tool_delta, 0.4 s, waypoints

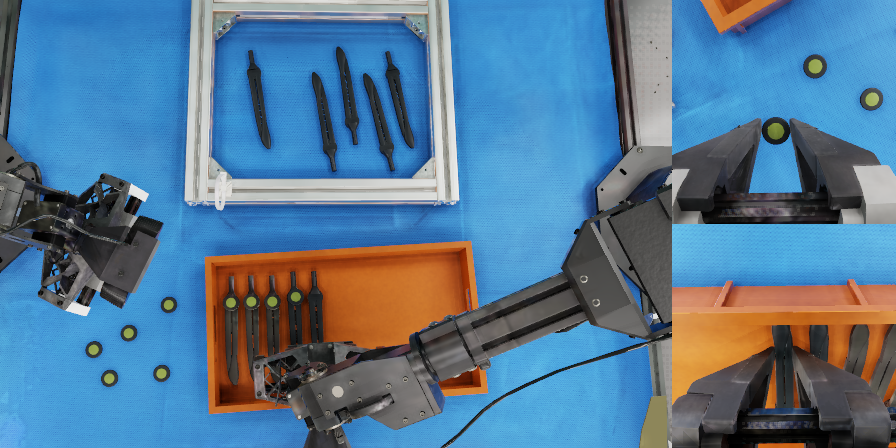R 14 769 -25, 0 99 11, -100 1 -7, 12. L -211 732 96, 34 93 -14, -40 1 -92, 20. Camera 787, 4 98 19, 100 -4 0

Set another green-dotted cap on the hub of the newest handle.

R500499502501500500493 L658453550487509531493
